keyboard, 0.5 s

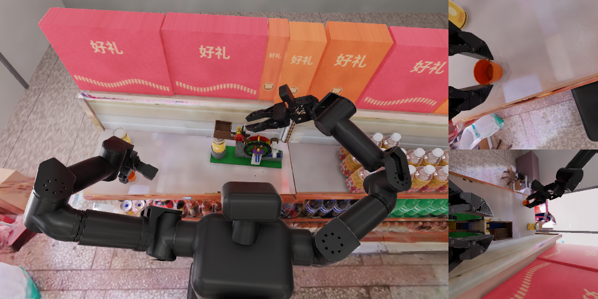R 106 827 637, -87 49 8, 10 1 100, 36. L -414 1043 511, -25 96 14, -39 3 -92, 49. Camera 1088, 1 85 53, 100 -1 0

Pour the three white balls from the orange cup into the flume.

L> d1 f2 s1 e1 j1 x12
